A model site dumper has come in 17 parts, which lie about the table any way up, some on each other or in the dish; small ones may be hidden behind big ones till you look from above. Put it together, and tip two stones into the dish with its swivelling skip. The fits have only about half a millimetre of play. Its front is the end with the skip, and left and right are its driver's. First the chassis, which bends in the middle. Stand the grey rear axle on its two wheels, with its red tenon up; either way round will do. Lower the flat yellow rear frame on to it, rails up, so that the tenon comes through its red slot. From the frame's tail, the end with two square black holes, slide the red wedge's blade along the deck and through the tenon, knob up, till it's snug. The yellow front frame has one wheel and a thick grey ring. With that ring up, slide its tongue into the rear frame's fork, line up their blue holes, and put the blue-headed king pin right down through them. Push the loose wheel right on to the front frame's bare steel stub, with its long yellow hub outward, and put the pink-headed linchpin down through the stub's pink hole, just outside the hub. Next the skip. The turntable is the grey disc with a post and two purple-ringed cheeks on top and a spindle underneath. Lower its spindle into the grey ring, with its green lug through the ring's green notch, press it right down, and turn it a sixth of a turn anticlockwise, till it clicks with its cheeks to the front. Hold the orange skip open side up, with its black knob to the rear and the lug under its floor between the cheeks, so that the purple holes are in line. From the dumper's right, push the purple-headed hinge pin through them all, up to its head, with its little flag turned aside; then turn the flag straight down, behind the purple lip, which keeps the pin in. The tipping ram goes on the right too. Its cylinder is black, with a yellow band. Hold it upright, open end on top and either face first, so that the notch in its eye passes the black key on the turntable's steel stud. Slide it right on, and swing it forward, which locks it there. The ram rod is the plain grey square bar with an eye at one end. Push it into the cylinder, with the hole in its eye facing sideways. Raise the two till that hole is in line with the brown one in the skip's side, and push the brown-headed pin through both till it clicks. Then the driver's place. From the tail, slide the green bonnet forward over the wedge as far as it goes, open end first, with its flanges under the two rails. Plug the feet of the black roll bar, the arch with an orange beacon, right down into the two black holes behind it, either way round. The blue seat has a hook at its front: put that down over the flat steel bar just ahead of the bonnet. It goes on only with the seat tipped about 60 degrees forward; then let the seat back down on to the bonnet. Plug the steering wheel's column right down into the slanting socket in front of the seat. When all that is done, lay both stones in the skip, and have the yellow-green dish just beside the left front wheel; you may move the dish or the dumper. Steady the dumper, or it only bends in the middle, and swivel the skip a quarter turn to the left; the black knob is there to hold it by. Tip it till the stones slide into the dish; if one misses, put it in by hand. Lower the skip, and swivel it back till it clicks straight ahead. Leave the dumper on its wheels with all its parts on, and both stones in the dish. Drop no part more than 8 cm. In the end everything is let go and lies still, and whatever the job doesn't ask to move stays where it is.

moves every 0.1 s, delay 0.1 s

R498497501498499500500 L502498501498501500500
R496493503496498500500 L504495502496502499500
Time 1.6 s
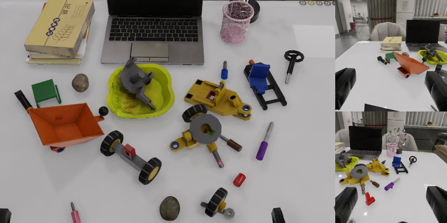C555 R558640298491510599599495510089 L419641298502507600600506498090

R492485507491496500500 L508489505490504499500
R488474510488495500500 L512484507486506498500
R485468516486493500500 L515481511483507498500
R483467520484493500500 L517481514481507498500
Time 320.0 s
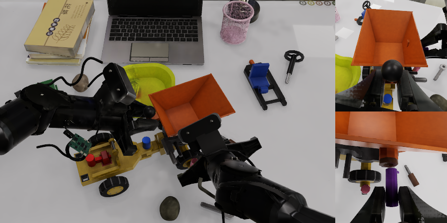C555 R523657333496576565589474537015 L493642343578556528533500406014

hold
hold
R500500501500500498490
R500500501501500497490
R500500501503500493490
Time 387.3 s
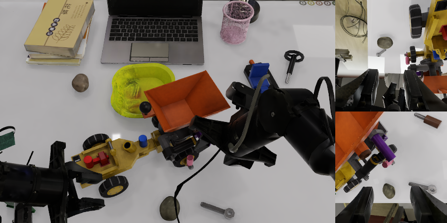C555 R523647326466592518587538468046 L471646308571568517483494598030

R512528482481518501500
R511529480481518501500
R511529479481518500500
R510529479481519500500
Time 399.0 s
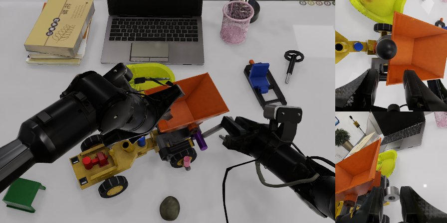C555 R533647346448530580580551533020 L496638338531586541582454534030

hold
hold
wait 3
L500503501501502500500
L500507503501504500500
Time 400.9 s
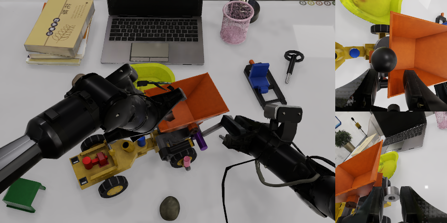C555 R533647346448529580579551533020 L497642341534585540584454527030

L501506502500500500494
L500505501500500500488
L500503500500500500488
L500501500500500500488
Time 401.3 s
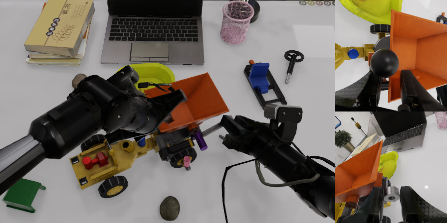C555 R533647346448529580579551533020 L498644341534585540584453528019

L500500500500500500491
L500499500500500500493
L500499500500500500495
hold
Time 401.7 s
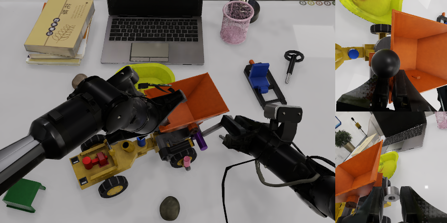C555 R533647346448529580579551533020 L498644341534585540584453528003

hold
hold
hold
L500499500500500500504
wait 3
R499500497500502499490
R499499494501504499490
R496499490502505499490
R494499488503505499490
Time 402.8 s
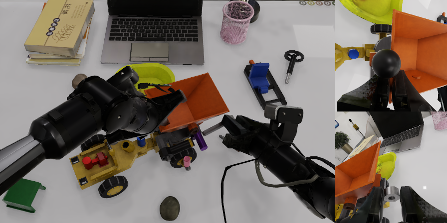C555 R533647346451529582581551531020 L498644341534585540584453528003

R493498488503504499490
R495498491502503499490
R494499492
R492500492
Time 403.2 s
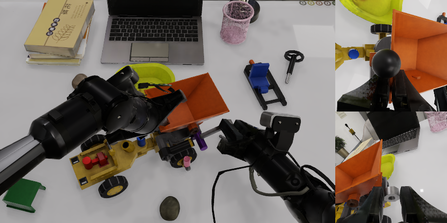C555 R532647344455528585583549527020 L498644341534585540584454528003

R492500492501499500490
R493500492
R493500493502499500490
R493500493
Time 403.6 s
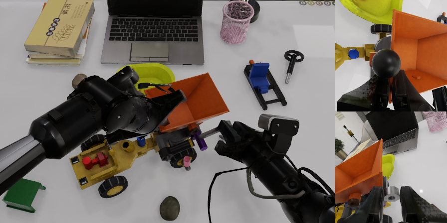C555 R531647343457527586583550525020 L498644341534585540584454528003

R493499493
R494499494
R495499495
R495499495
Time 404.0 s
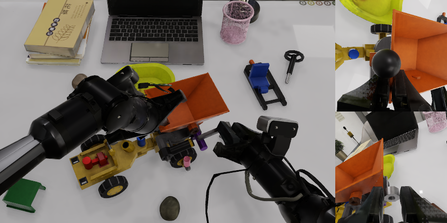C555 R531647343458527587583550525020 L498644341534585540584454528003

R495499495
R495499495
R496499497
R497498498
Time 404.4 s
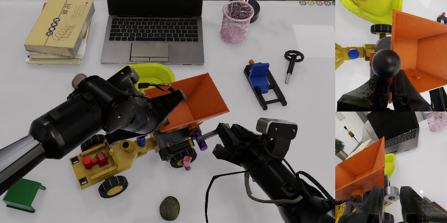C555 R530647342457527586583550526020 L498644341534585540584454528003

R498498500
hold
hold
hold
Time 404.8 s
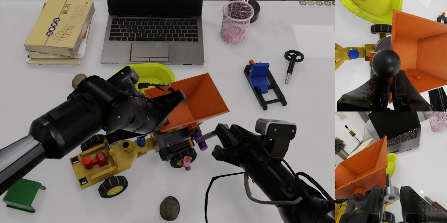C555 R530647342456526586583549527020 L498644341534585540584454528003

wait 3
R499499502500499499490
R498499502
R497500503
R497501503500499499490
R497502503
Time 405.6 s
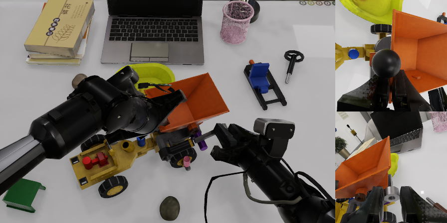C555 R529647342455526585583548529020 L498644341534585540584454528003

R497503503
R496504502498500500490
R496504501
R496505500
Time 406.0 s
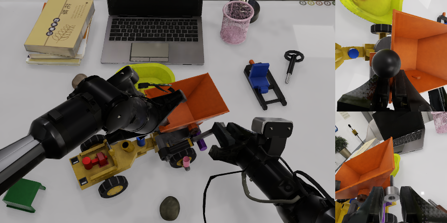C555 R528646342454525585582548530020 L497644341534585540584454528003

R496506500
R496506500
R497507500
R497507500
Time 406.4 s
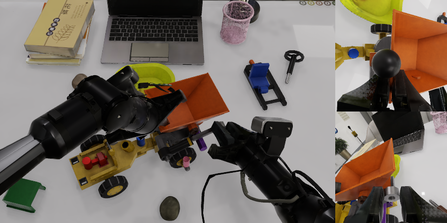C555 R528646342455525586582549529020 L497644341534585540584454528003

R497507500
R497507500
R497506499
R497505499
R498504499
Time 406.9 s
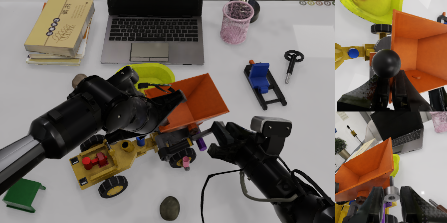C555 R528646342455526586582549528020 L497644341534585540584454527003

R498503499
R498502498
R498501498
R499501498
R499501498
R499501498
hold
hold
R499501499
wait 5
R500500500
R501499500
R502499500500501499490
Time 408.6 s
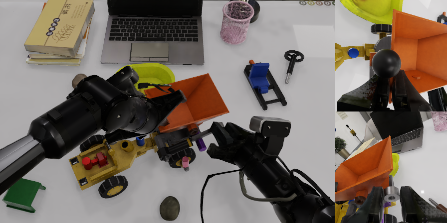C555 R527647343455526585582549528020 L497644341534585540585454527003

R503498499
R503497498500503497490
R503497497500504497490
R503497497500504497490
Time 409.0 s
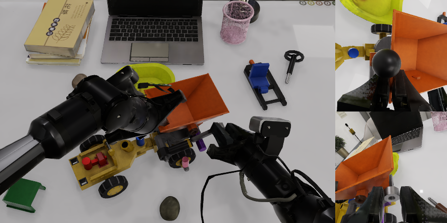C555 R527647342456528586584548527020 L497644341534585540585454527003

R503498497500504498490
R503498497500504498490
R503499497500503499490
R503500498
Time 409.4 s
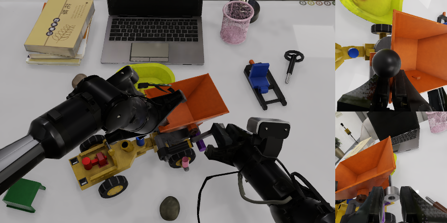C555 R527646341459529586586545525020 L497644341534585540584454527003

R506498501
R508496503501503501490
R508496503501503501490
R507497503501503501490
R507497502501503501490
R506497502
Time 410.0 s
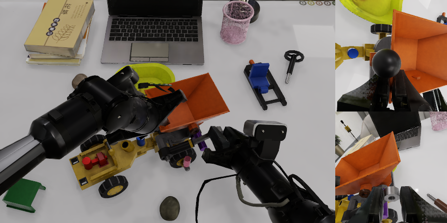C555 R526647340459530586586544526020 L498644341534585540584453528003

R505497502
R504497502
R503498502
R502498502
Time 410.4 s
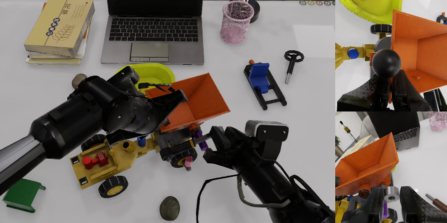C555 R527647340459530586586544525020 L498644341534585540584453528003

R501498502
R500498502
R500498501
R500498501
R500498501
R499498501
R499498501
R499498501
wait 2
R499499501500499501490
R498500501499499502490
R497502502498498504490
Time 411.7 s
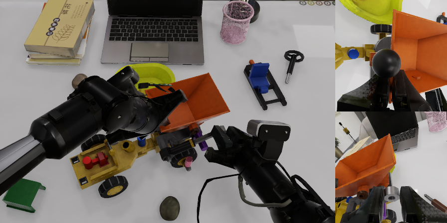C555 R528646340460530587586545524020 L498644341534585540584453528003

R496505503497496505490
R494506502496496505490
R493508501496496504490
R493507500497497502490
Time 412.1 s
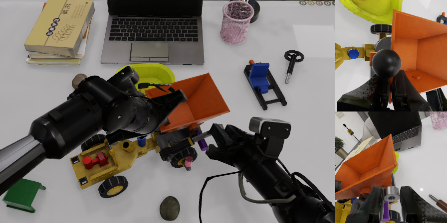C555 R527646341456529585583550526020 L498644341534585540584453528003

R494507500
R495506500
R495505499
R496504499
